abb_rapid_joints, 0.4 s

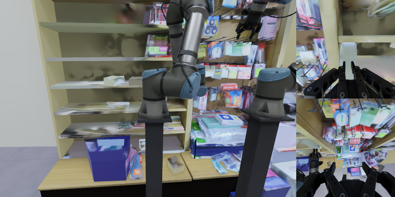R joints -73 -54 -112 -77 84 14, 371 -352 1025, 48 1 -88, 0 -100 0, 88. L joints -122 -117 -130 -100 -123 8, 507 -11 747, 98 5 17, -5 100 0, 23. Camera -716 333 887, 97 -2 -25, -2 -100 0
T_ROB_R: MoveAbsJ [-73.4,-53.8,-112.2,-77.3,83.8,14.3], vmax, fine, tool0;
T_ROB_R: g_MoveTo 87.6;
T_ROB_L: MoveAbsJ [-121.9,-117.3,-129.6,-99.8,-123.3,7.6], vmax, fine, tool0;
T_ROB_L: g_MoveTo 22.8;

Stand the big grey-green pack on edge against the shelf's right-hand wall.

T_ROB_L: MoveAbsJ [-119.6,-118.7,-126.7,-101.8,-121.0,6.9], vmax, fine, tool0;
T_ROB_L: g_MoveTo 23.3;
